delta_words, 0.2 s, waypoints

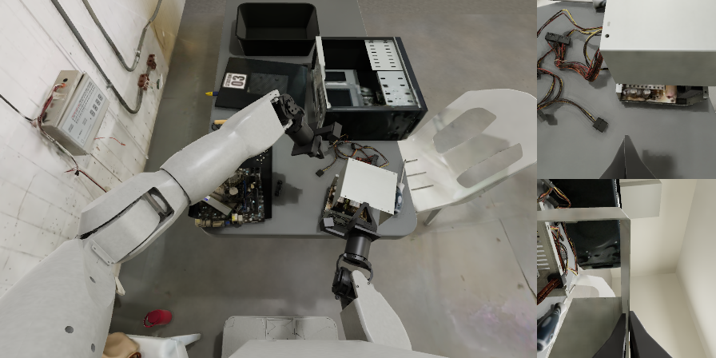R 265 665 274, 33 0 94, 8 -100 -2, 3. L 156 663 435, 60 78 -15, -27 2 -96, 0. Base. Head 0 62. Camera 855, 0 88 48, 100 0 0

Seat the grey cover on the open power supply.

R left 3 down 7 near 4 tipaway 2 cw 1 tipright 1 close 3 L left 3 down 7 near 1 tipaway 0 B500500500
